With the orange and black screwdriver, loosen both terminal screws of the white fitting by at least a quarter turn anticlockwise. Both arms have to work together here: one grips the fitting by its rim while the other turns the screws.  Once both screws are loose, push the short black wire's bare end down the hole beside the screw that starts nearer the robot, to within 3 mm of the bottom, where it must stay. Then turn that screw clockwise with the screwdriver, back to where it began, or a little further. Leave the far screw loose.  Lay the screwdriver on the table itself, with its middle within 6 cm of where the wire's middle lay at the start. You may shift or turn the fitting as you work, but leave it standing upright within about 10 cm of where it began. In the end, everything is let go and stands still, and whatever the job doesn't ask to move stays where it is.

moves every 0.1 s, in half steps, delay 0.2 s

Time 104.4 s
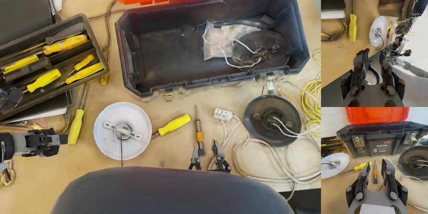C581 R526733267489509599599499512033e593688171 L446725267572567515566426514025e386604253

hold
hold
hold
hold
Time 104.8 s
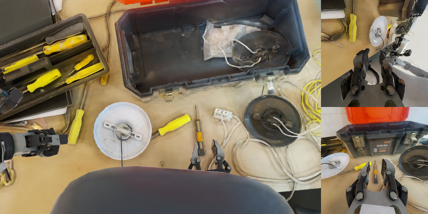C581 R525733267489510599599500512033e593688171 L446725267572567515566426514025e386604253

hold
hold
hold
hold
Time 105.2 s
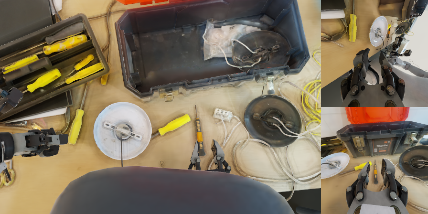C581 R525733267489510599599500512033e593688171 L446725267572567515566426514025e386604253

hold
hold
hold
hold
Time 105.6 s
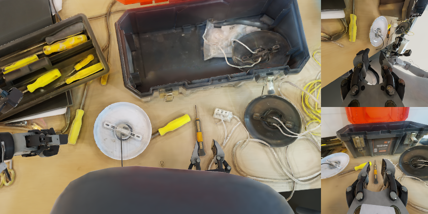C581 R525733267489510599599500512033e593688171 L446725267572567515566426514025e386604253

done
